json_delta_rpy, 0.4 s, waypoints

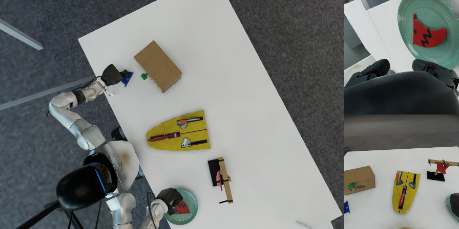R 164 -288 104, 17 -83 -52, 29 55 -78, 35, tips -24 60 122, -24 108 123, -53 48 55. L 149 393 14, 16 9 -98, 99 1 16, 17, tips 22 71 119, 28 105 118, 58 47 55. Camera 298 64 1049, 2 4 -100, 92 -40 0

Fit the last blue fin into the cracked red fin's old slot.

{"right": {"position": {"x": 0.0, "y": 0.1, "z": -0.1}, "grip": 0.42, "thumb": {"thumb_x": 0.0, "thumb_y": 0.2, "thumb_z": 0.0}, "index": {"index_x": 0.0, "index_y": -0.1, "index_z": 0.0}, "middle": {"middle_x": 0.0, "middle_y": 0.0, "middle_z": -0.1}}, "left": {"position": {"x": -31.9, "y": 8.5, "z": -10.0}, "rotation": {"roll": -5.0, "pitch": 3.9, "yaw": 15.3}, "thumb": {"thumb_x": 0.2, "thumb_y": -0.7, "thumb_z": 0.2}, "index": {"index_x": 0.2, "index_y": 0.7, "index_z": 0.2}}}
